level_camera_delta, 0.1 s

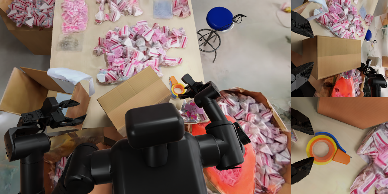R 251 1253 443, -32 91 28, 66 0 75, 59. L -302 892 225, 59 70 40, 57 -1 -82, 64. Camera 1342, 0 95 31, 100 0 0

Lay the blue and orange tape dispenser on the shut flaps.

R491501493500500500501 L500500500500500500499
